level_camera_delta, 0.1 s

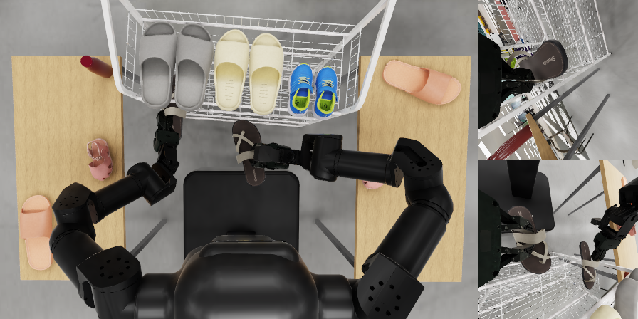R 37 1209 -58, -58 82 0, 12 9 99, 24. L -286 1244 99, -18 59 79, -90 -42 12, 2. Camera 1109, -1 100 -6, 100 1 0

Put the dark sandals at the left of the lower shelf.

R472511514498518498476 L501509536496501502498
